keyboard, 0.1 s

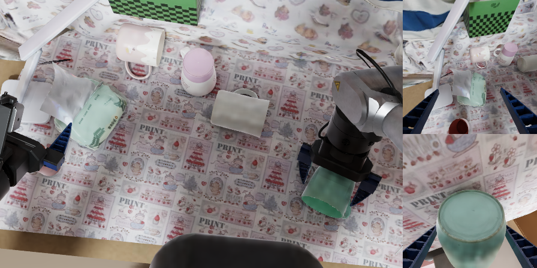R 263 1088 146, -8 86 -50, 87 -19 -46, 101. L -281 890 246, 31 56 76, 93 0 -38, 101. Camera 1134, 0 97 24, 100 0 0

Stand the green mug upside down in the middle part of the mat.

R> r1 w1 x5
